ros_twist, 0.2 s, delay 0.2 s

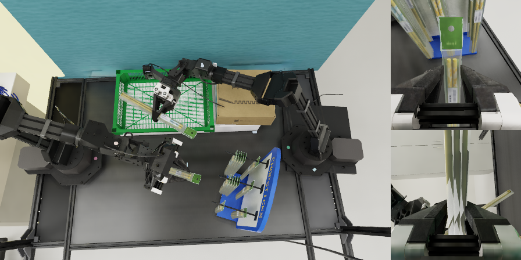R 74 119 232, -85 51 -13, 10 -8 -99, 15. L -123 24 272, -28 -75 -60, -91 41 -7, 21. Camera -251 1 1032, 33 -1 -95, -4 -100 0

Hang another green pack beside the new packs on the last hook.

right_twist: {linear: {x: 0.000, y: 0.000, z: 0.000}, angular: {x: 0.00, y: 0.00, z: 0.00}}
right_gripper: {position: 0.012}
left_twist: {linear: {x: -0.078, y: -0.020, z: 0.029}, angular: {x: -0.64, y: 0.29, z: 0.05}}
left_gripper: {position: 0.000}
